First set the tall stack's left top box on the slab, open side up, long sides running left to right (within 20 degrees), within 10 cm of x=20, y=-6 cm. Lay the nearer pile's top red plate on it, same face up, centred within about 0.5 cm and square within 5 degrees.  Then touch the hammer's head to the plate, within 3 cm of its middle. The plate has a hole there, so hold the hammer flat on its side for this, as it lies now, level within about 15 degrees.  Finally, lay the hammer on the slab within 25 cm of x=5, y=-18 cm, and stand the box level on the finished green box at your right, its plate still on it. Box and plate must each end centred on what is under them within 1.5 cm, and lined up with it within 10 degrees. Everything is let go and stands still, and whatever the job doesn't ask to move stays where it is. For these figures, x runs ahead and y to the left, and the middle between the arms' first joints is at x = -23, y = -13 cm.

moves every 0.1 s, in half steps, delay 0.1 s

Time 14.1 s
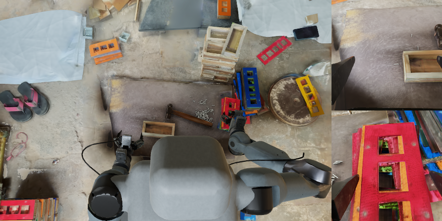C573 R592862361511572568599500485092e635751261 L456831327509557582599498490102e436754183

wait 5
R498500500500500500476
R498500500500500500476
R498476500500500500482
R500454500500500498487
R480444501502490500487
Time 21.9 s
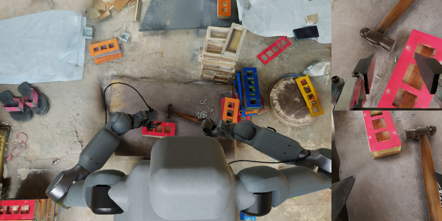C573 R538839330435573522532500595100e643733267 L494846349559578523527508404051e404770258

R550482491 L554526543493550512500
R520488497 L555524545495550512500
R508494500 L550528543493550514500
L548530543493546514500
L542534542495542512500
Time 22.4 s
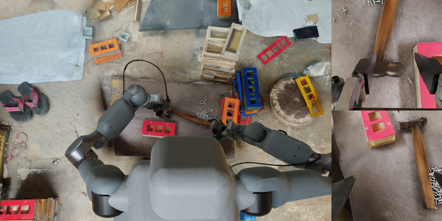C573 R545837329436574523533499594100e646726263 L509851358553584492481502402051e418771289

L524546527496526508500
L507554518496512506500
L494540504496504504500e519492521
L498512502e505492512
L496500504
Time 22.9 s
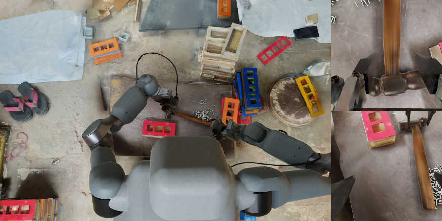C573 R545836329436573523533499594100e646726263 L513860362549586483468499405051e431769302

L496502502
L496500502
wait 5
L502518500
L506536502
L508542500
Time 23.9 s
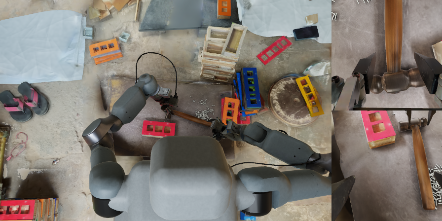C573 R545836329436573523533499594100e646726263 L513863363548586483468500405051e432769303

L506540496500502500500
L500538496
L502536496
L502522496
L502510496e502496506
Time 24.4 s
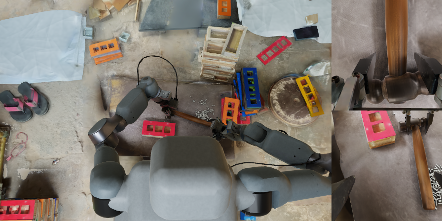C573 R545836329436573523533499594100e646726263 L513870363548586483467500406051e436769304

L504502496
hold
hold
hold
hold
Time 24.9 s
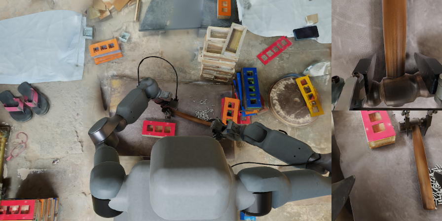C573 R545836329436573523533499594100e646726263 L513871362548586483467500406051e436769304

L502500500500500500460
L502500500500500500460
L502500500500500500460
L500500500500500500475
L500500500500500500475
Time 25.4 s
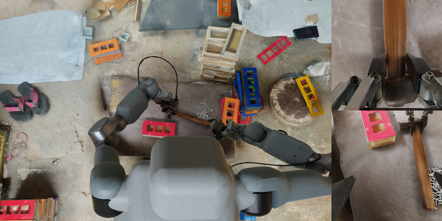C573 R545836329436573523533499594100e646726263 L513871362548586483467500406026e435769304

L502500500500500500475
L500478500
L500456500
L502430498
L504416496500498498490
L497430476498496496490
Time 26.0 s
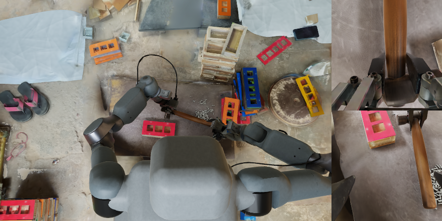C573 R545836329436573523533499594100e646726263 L512861360547587482468498405026e429768302

L488450457498496496490
L472478425494492496490
L469486410492490494490e420498436
L467490408492488494490e424494432
L467490412494490496490
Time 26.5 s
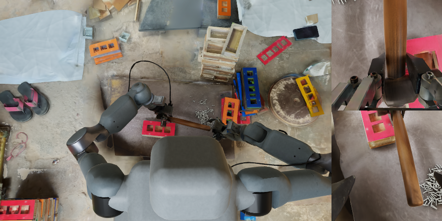C573 R545836329436573523533499594100e646726263 L504855344550584482477493403026e414767291

L480490429496494496490
L487490451496496496490
L499488480
L500492496
L504494504
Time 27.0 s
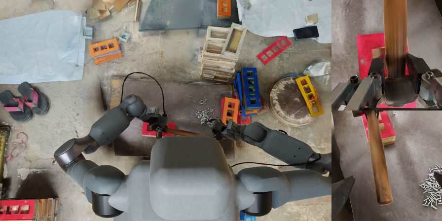C573 R545836329436573523533499594100e646726263 L500855333552583481481490402026e405766282

L502494502
L502494502
L502496502
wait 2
L500508500
L500516500
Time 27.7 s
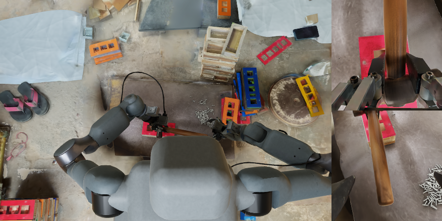C573 R545836329436573523533499594100e646726263 L500854333553583481481490402026e406767282

L500524498
L502526498
L502526498
L502524498
L500514496
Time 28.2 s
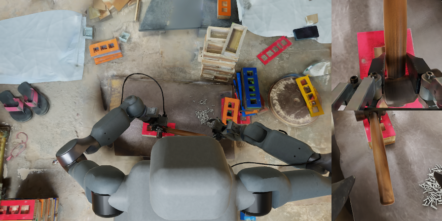C573 R545836329436573523533499594100e646726263 L501859334553583482481491402026e407768282

L500508496
L500506496
L500506496
L500506496
L500506496
L500504496
L498504496
L498502496
L498502496
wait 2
L500482500
L500460504500502500490
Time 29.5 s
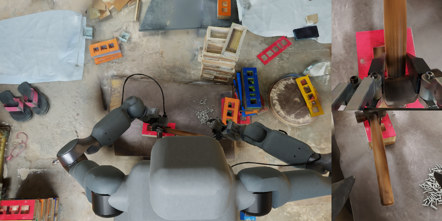C573 R545836329436573523533499594100e646726263 L500860333552583481481489402026e408768284

L510460532506510500490
L521468561510516497490
L529482589510524499490
L530494602510530501490
L528496615512532501490
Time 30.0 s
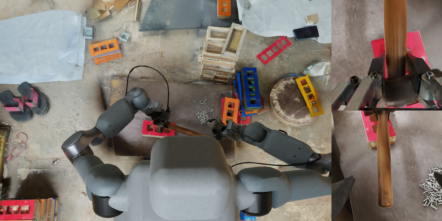C573 R545836329436573523533499594100e646726263 L505856344548584475463494407026e416766294

L524496611512530501490
L515514585508520502490
L509528562506512500490e557474555
L502546532e540484534
L495550518
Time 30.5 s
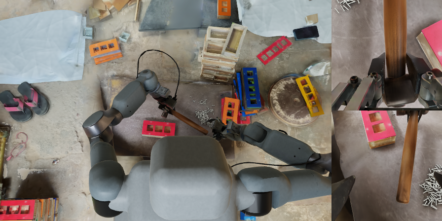C573 R545836329436573523533499594100e646726263 L509862360543586472447499415026e433763310

L501538510
L502528508
L505520510
L505518510
L505508510
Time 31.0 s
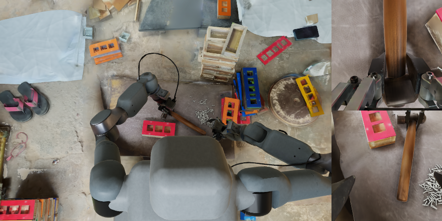C573 R545836329436573523533499594100e646726263 L508871360543586472447499415026e438763312

L504500508
L504498508
L504498508
L504498508
L504498508
L504498508
L504498508
L504498508
L504498508
L504498508
L504498508
L504498508
L504498508502498500530
L504496508502498500530
L504472506502500500526
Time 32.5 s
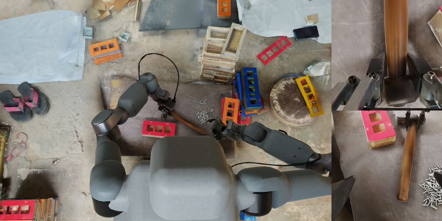C573 R545836329436573523533499594100e646727263 L509871361543586473448499415046e437763312

L502448504500500500509
R476510503 L486422505
R452520507500496500500 L474410507
R418530511500490500500 L446422505e420462496
R407540517500486498500 L428438502e417458493
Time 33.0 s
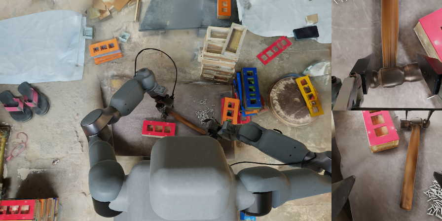C573 R538839329436573521531499595100e643732266 L505857361543586472448498415055e428760310

R397542518500486498500 L400460500
R399544520500486496500 L396466496
R399544520500486498500 L396468498
R397544520500486498500e424580546 L396468500
R405546519500488496500e422574542 L396468500e437456479
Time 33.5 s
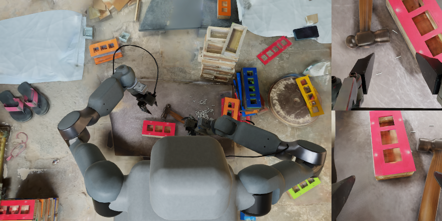C573 R509850333435575512516499599100e628753280 L477847359543586472447499415055e408751305

R405542519498490498500 L394466500e439450481
R431534516500492498500 L396470500
R451528515500494498500 L402472497
R478518507 L426478498
R494508506 L442482503
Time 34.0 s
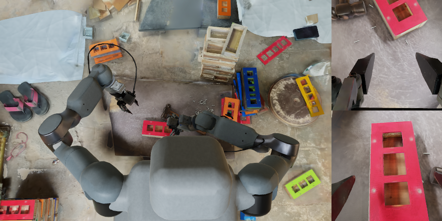C573 R493856336434575507510500599100e614763288 L455841358543586472447499415055e397743300

R504504504 L474488503e486474503
R502504502 L488492505e492478506
R502504502 L494496504
R502504502 L496498502
L498496502
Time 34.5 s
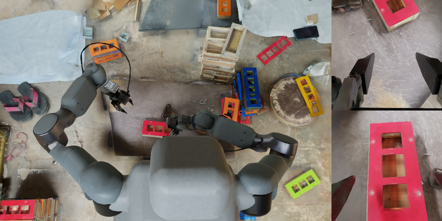C573 R493857337434575507510500599100e613764289 L450840358543586472447499415055e395739300

L498496502
L498496502
hold
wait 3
R490518501
R480538501
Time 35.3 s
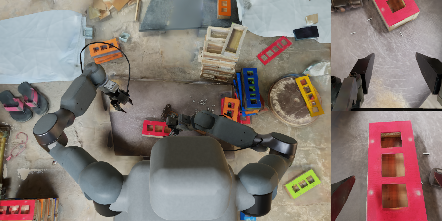C573 R492858337435575507510499600100e612765289 L450839359543586473448499415055e394739300

R476546501
R482546501
R484540503
R484538501
R492524500
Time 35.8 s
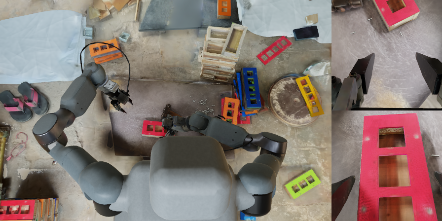C573 R486868337434575507510499600100e605769290 L450839359543586473448499415055e394739300

R498510500
hold
hold
hold
R500498500500500500460
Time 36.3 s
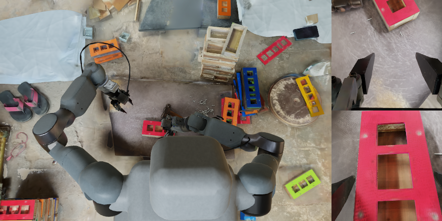C573 R486869337435575507510500600100e604769291 L450839359543586473448499415055e394739300

R500498500500500500460
R500472500500500500460
R500446500500500500460
R502418504502502502460
R504408504502504502460
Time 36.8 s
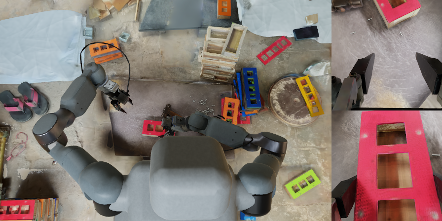C573 R487861337436576507511500599082e608767289 L450839359543586473448499415055e394739300

R534430504502512502490
R558454507502520504490
R594484503498530500490
R606492500498536500490
R612492502500538502490
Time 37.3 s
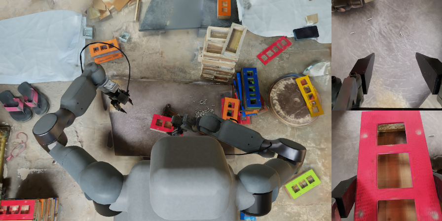C573 R505853340439576521532499595082e622760279 L450839359543586473448499415055e394739300

R612492502500536502490
R612492500500536502490
R612492498500536502490
R613496488500536500490e542454426
R613496484500536500490e538452430
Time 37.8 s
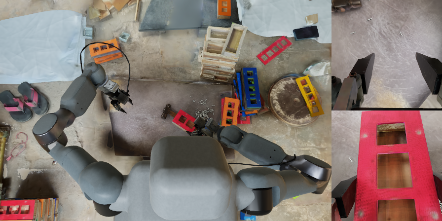C573 R536852340449576541561499579082e636749262 L450839359543586473448499415055e394739300

R611496476500536502490
R613496474500534500490
R610498464498532500490
R608496460500532500490
R605498452500530500490
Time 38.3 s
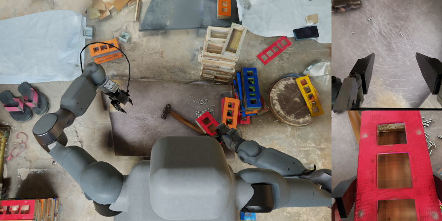C573 R565852333464575555583499556082e644734250 L450839359543586473448499415055e394739300

R603500446498530500490
R603502444498530500490
R603500444500528500490e513446485
R603502442500528500490e509452487
R609506442498530498490
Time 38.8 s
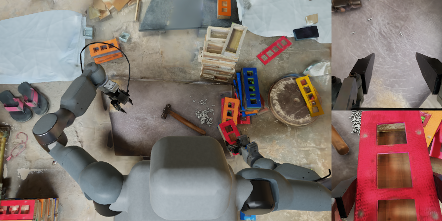C573 R591852320479575563595500532082e648720246 L450839359543586473448499415055e394739300

R609506442498532498490
R607506440500534498490
R604508434498534498490
R604508432498536500490
R602508434500536498490
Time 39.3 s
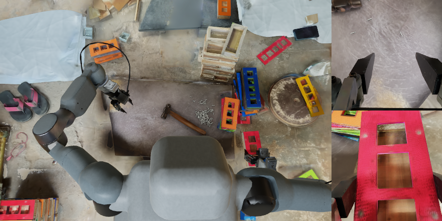C573 R618853306500575566600500500082e649713246 L450839359543586473448499415055e394739300

R598510432498536498490
R594510433498538500490
R591506437500538500490
R587508437500538498490
R581510437500536498490e495502450
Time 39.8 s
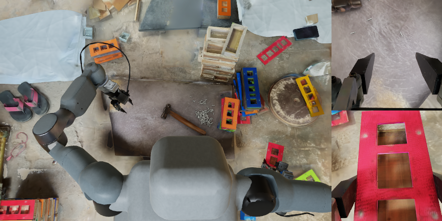C573 R642855289523576561594499466082e649712243 L450839359543586473448499415055e394739300

R577508442500536500490
R577506444500536500490
R558504461500528500490
R540502470500520498490
R520500491502510498490e494502472
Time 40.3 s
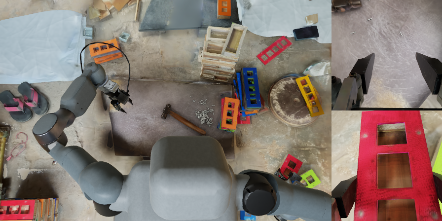C573 R657857277538576553581499442082e648713234 L450839359543586473448499415055e394739300

R508500496e495500478
hold
hold
hold
hold
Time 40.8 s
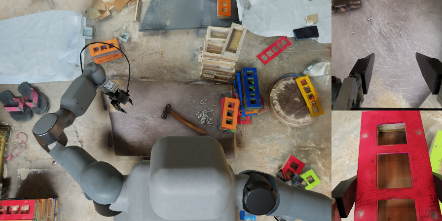C573 R658857276540575552580499440082e647713230 L450839359543586473448499415055e394739300

R518502493500506500490
R535504486498514500490
R557508475498524498490
R569510472500530496490e483512443
R576510468498534496490e476516429
R584506467498536496490
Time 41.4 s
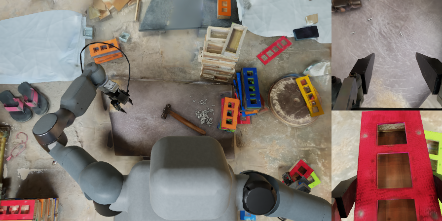C573 R672860269551576540565497424082e644715224 L450839359543586473448499415055e394739300

R577506476500530496490
R567508478500526496490e478524459
R545520483500518498490e471538454
R532530492502512498490
R516534501502506498490
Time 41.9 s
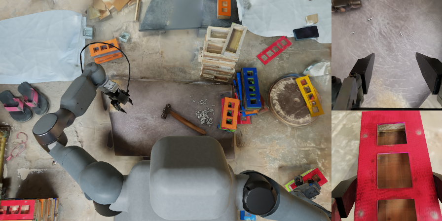C573 R685864264559575529549495413082e639722214 L450839359543586473448499415055e394739300

R506534502
R500530502
R500526502e479532481
R502512504e483520483
R504504500
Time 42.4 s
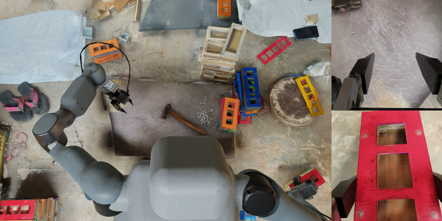C573 R686871264560574529548495413083e635730212 L450839359543586473448499415055e394739300

hold
hold
hold
R502500500498500502519
R502500500500500502519
R490476495500500500517
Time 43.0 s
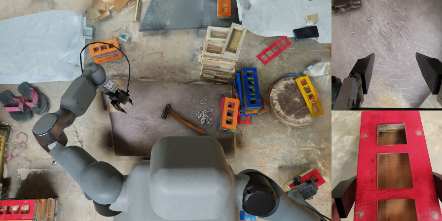C573 R686871264560575529548495413095e635728210 L450839359543586473448499415055e394739300

R475454489500500500506
R455432486e505432474
R445418485e498422464
R449430485
R460446492
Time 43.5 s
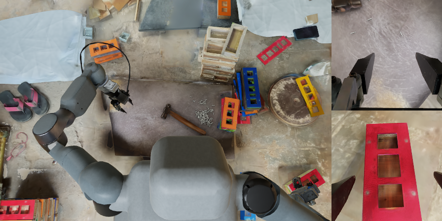C573 R680857259560575528548494412100e636717206 L450839359543586473448499415055e394739300

R476472501e489478481
R488492505e489498481
R494500502
R496498508
R496500506
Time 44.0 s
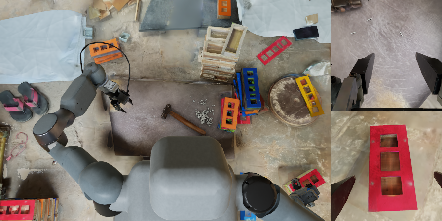C573 R676852258560575528548495412100e635712203 L450839359543586473448499415055e394739300

R496500504
R496500504
R498500502
hold
hold
hold
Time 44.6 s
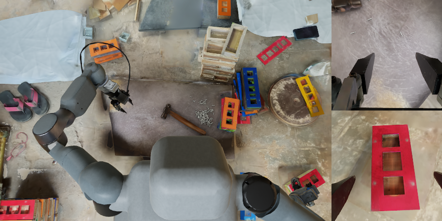C573 R676851259560575529548495413100e635712203 L450839359543586473448499415055e394739300

hold
hold
hold
hold
hold
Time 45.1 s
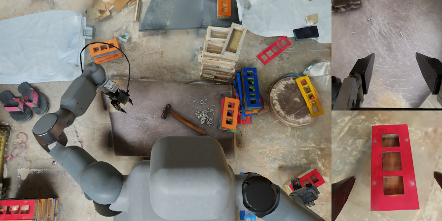C573 R676851259560575529548495413100e635712203 L450839359543586473448499415055e394739300

hold
hold
hold
hold
hold
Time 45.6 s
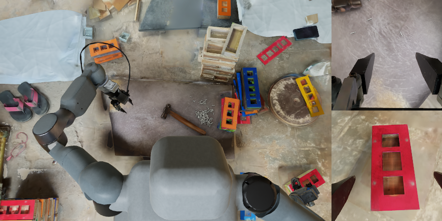C573 R676851259560575529548495413100e635712203 L450839359543586473448499415055e394739300

done
